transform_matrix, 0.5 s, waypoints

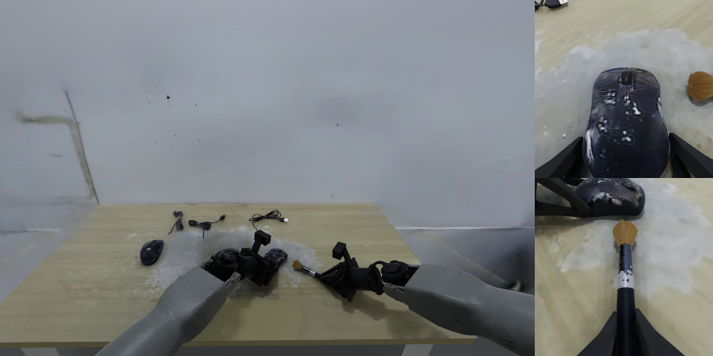R 706 -113 14, 49 70 -52, 82 -57 0, 13. L 760 54 15, 66 -54 -53, -64 -77 -1, 64. Base. Camera 147 59 624, 89 0 -45, 0 -100 1
right matrix: 0.293 0.820 0.492 0.706 0.425 -0.573 0.701 -0.113 0.856 0.004 -0.517 0.014; gripper: 0.013
left matrix: 0.400 -0.640 0.655 0.760 -0.345 -0.768 -0.540 0.054 0.849 -0.010 -0.528 0.015; gripper: 0.064
base: 0.000 0.000 0.000

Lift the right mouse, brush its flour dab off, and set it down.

right matrix: 0.297 0.821 0.487 0.707 0.432 -0.571 0.698 -0.112 0.851 0.003 -0.524 0.011; gripper: 0.000
left matrix: 0.399 -0.643 0.654 0.760 -0.342 -0.766 -0.545 0.052 0.851 -0.006 -0.525 0.015; gripper: 0.045
